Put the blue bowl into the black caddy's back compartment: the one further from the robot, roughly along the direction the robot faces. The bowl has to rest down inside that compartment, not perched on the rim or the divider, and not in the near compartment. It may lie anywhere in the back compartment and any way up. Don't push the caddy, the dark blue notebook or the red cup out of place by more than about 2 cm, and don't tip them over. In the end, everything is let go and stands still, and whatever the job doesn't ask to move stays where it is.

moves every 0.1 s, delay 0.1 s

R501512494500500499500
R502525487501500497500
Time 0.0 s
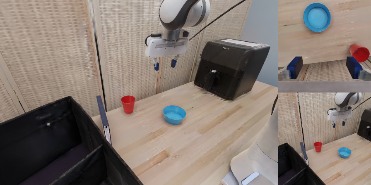C531 R532560403499600503591500542080e597454315

R502538482501501495491
R503545479502501494491
R503547478503501493495
R503547479504501492494
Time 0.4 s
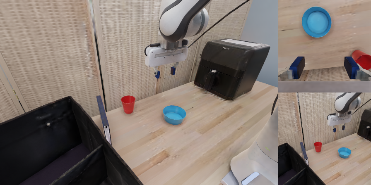C531 R532570398503600502591496541072e595454317

R503547480504501492494
R503546481504502492500
R502534487503501494500
R502534487502501494494
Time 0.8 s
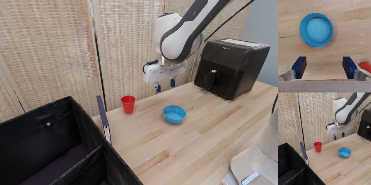C531 R534583392512599505591487540066e590455322

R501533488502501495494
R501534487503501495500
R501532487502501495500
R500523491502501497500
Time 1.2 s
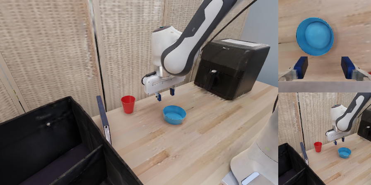C531 R534593389517598506590481539061e585457327

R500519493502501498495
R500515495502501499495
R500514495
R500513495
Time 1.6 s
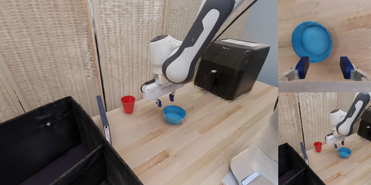C531 R534599387520598507590479538056e582458331

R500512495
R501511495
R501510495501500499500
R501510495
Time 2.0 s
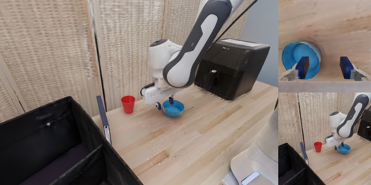C531 R534603385520598507590479538056e580459333

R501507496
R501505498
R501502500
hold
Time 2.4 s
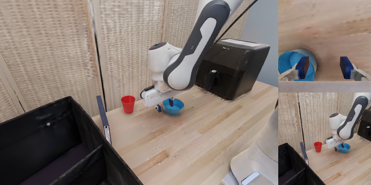C531 R534605384521598507590478538056e579460334

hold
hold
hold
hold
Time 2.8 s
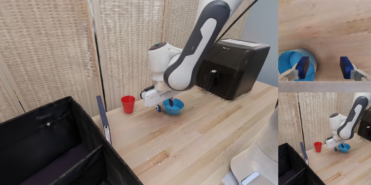C531 R534605385521597508590478538056e579460334

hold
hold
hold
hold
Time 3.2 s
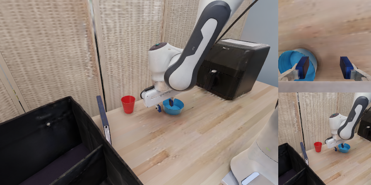C531 R535605385521597508590478538056e579460334

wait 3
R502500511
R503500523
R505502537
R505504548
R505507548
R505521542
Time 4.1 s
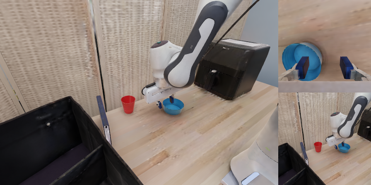C531 R537604394520597509591478536056e578462338

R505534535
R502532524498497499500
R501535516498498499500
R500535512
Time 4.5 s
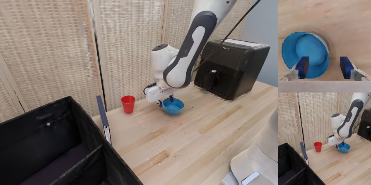C531 R538610401521597509590477536056e575465344

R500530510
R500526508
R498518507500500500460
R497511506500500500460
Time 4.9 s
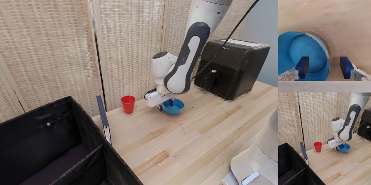C531 R539618402521597508590478538049e571470349

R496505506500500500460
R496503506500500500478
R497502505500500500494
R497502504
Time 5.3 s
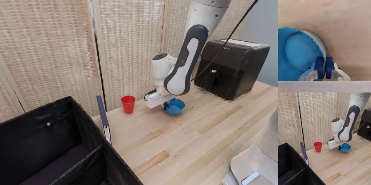C531 R539620403521598508590478538004e570471351

R498503503
R499502503
R499490501
R500478500
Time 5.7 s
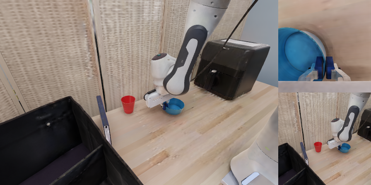C531 R539620403520598508590478538004e570471351

R501458499
R502438498
R503426496
R506422494
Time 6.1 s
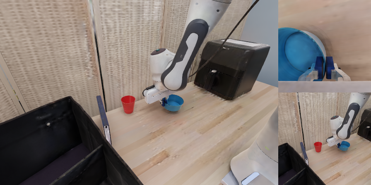C531 R537612406521597509590477537004e573468347

R508442490
R510464486
R511483485
R510493486497499499497
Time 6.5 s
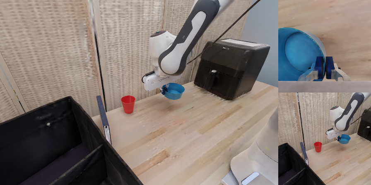C531 R536597407521597511590477537004e580461338

R509496488497499499497
R507495490497499500497
R506494492
R504493494
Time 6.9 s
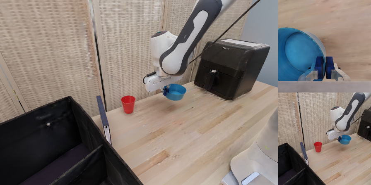C531 R538597405521597509590477538004e581460337

R502494497
R501496498
hold
hold
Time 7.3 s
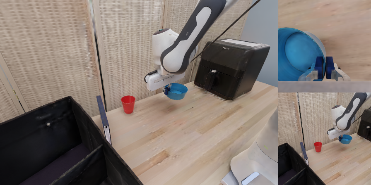C531 R539595403521597508590478538004e582459335

R499502501
R499502502
R499502502
R499502502
R499502502
R499502502
R499502502
R499502502
R499502502
R499502502
R498502502
R498501502
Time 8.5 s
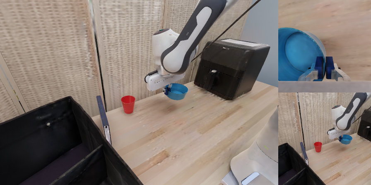C531 R539595403521597508590478538004e583459335

R498500502
R499500501
hold
hold
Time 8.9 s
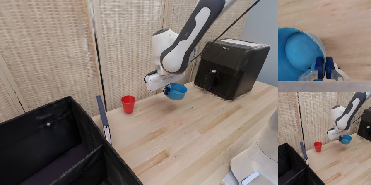C531 R538595404521597508590478538004e582460335

hold
R490493490
R481486481
R481486481
R477479475
R476474472
R473470468
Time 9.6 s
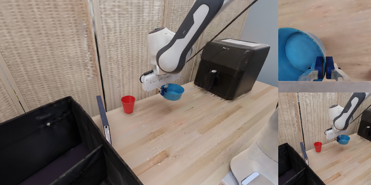C531 R532593399520598507589479540004e582459333

R480474473
R479474472
R479474471
R476472468
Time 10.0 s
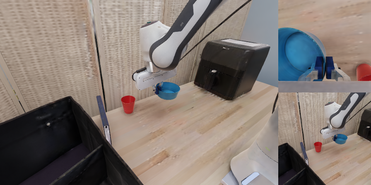C531 R524587392520598508589479540004e583457328

R480475473
R479474472
R478474472501502498497
R475472469501502498497
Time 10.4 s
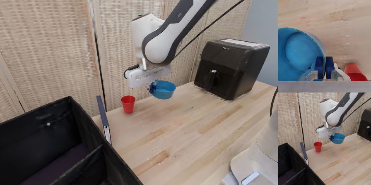C531 R517581385520598508589479540004e583456324

R480476474
R479475473
R479475472
R476473469
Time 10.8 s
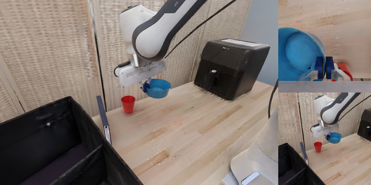C531 R509576377520598508589478540004e584456321

R480477474
R479476473
R478476473
R475474470
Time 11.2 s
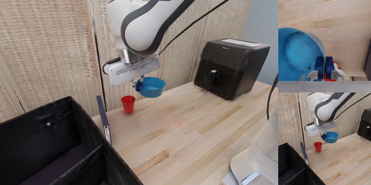C531 R501570370520598508589478540004e583456318

R480478475
R479479473
R477479472
R473478469
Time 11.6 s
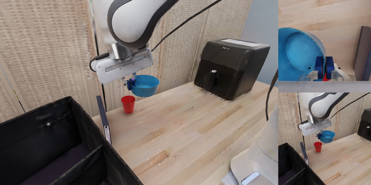C531 R494564362520598508589478540004e583456317

R478483475
R475485474
R473487473500502499497
R469486470
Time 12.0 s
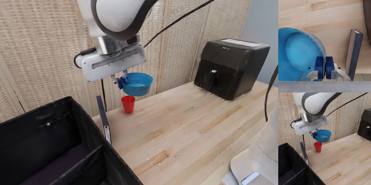C531 R487558354520598509589479541004e581456316

R475489475
R473489474
R471489473500502498497
R467488469501502498497
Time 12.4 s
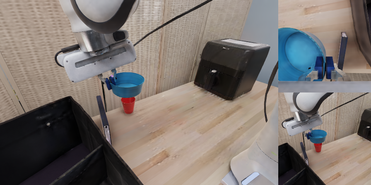C531 R479555346519598508589479541004e578457316

R473491475501502498497
R472493474501502498497
R470494474501502498497
R466494472502502498497
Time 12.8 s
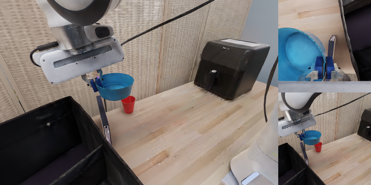C531 R471552338519598507589480542004e573458317

R472495477502502498497
R471497477503502497497
R469498477504502497497
R465499474504501498497
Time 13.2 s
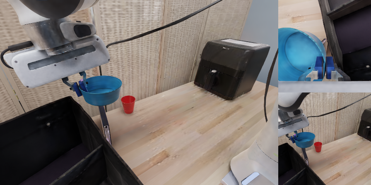C531 R462550329519598506589480542004e567461319

R470500479504501498497
R469501478504502498497
R468501477504502498497
R464501474504502498497
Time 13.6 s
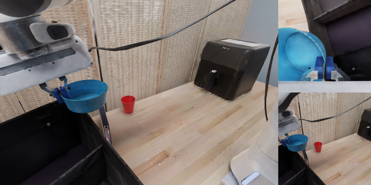C531 R454550321519598506588480543004e560465320

R470501479504502498497
R470509479504502498497
R469517480504502499497
R467523478504502499497
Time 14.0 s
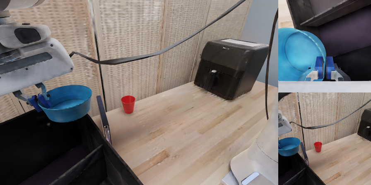C531 R446551313520598506588480543004e552470319

R475519484504502499497
R482527490504502498497
R489534497505502499497
R492542500505502499497
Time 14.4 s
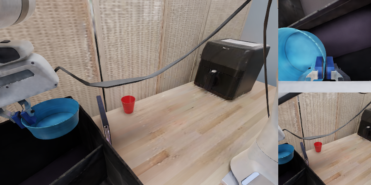C531 R439558307520598505588479543004e544476319

R493536501505501500497
R494539502505501501497
R495542502505501501497
R497546503505501502497
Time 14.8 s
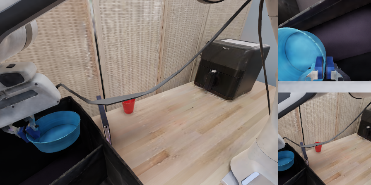C531 R438569306522597505588478543004e540481320

R499539503505501502497
R500541503505501502497
R500542503506501502497
R500546502506501502497
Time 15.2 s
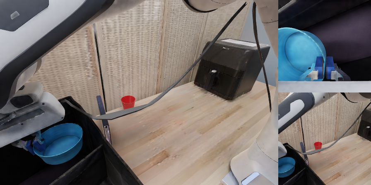C531 R437581306522597504588478543004e537485321

R501539502506501501497
R501541501505501501497
R500543502505501502497
R500547502505501502497
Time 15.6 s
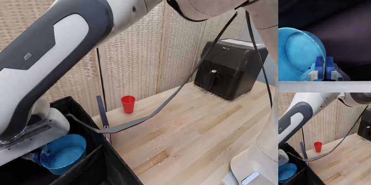C531 R438593306523597505588478543004e534489321

R500537502505501502497
R500539502505501502497
R500541502505500502497
R499535502506500502497
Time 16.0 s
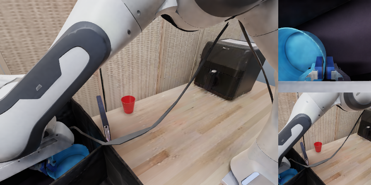C531 R438605306522597504588478542004e531495321

R500534502505500502497
R499533501505500502497
R498526501505501502497
R497520502505501502497
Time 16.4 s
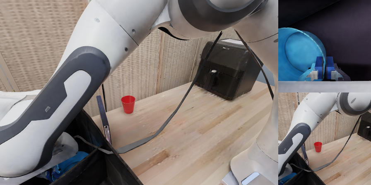C531 R438615306522597505588478542004e528499321

R496512502505500502533
R496506502505500502533
R496503502505500502523
R496502502505500502500
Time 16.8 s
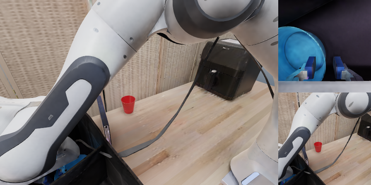C531 R438618306522597504588478542033e527501321

R497503501505500502500
R498503501505500501500
R498503500504500501500
R499490500503500501500
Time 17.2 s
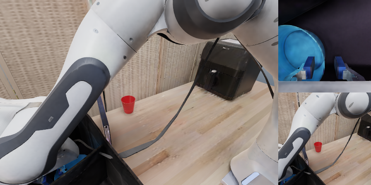C531 R438618307522597507588477542035e527501321

R499476501
R500453502
R502433503
R506417502500500498519
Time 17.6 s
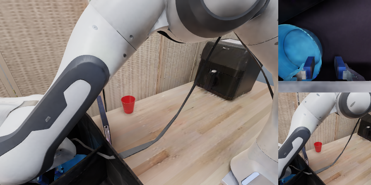C531 R436613307519598509589479541035e528499319

R510409500499500497519
R513408497498500497531
R514410497497500496522
R515413498496499496515
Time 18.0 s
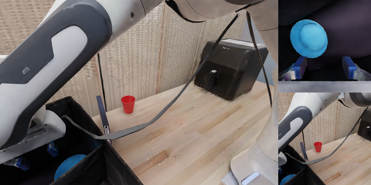C531 R434589307518598512590479539069e534489318

R514416498495499496505
R513423499495498496500
R513429498495498496500
R512452498495498496500
